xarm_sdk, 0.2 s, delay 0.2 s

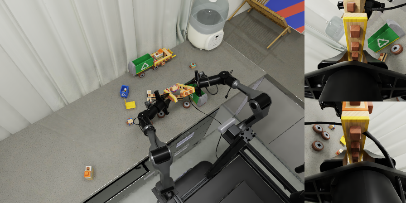R 361 -131 233, 53 82 -24, 60 -16 78, 31. L 374 7 226, 30 -94 -14, -61 -7 -79, 31. Camera -135 486 1302, 43 -30 -85, -58 -81 0
right.set_servo_cartesian([360.7, -131.4, 232.7, 107.3, -35.0, 137.1])
right.set_gripper_position(307)
left.set_servo_cartesian([374.2, 6.6, 225.9, -100.3, -36.8, -156.3])
left.set_gripper_position(308)

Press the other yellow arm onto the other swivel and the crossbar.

right.set_servo_cartesian([360.8, -131.7, 232.8, 107.3, -35.0, 137.1])
right.set_gripper_position(0)
left.set_servo_cartesian([373.3, 6.0, 234.7, -100.2, -36.8, -156.3])
left.set_gripper_position(0)
